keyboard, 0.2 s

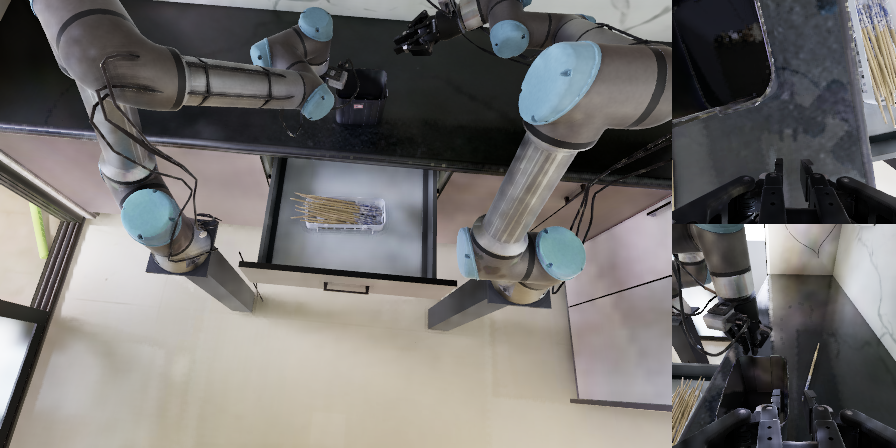R 186 840 846, -82 57 3, 3 0 100, 26. L -58 982 753, -9 100 4, -32 1 -95, 20. Camera 1054, 2 93 36, 100 -2 0

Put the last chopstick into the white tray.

R> x1 L> a22 r1 w69 k1 e1 l2 x1
